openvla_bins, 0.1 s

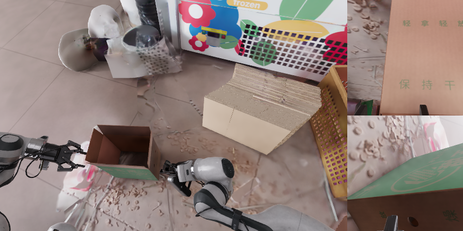R -52 268 916, -71 23 66, -59 -71 -38, 0. L -413 207 889, 85 32 41, 8 -86 50, 56. Camera 1097, -10 -49 -87

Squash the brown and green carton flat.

128 128 128 128 128 128 0 130 133 136 126 140 122 216
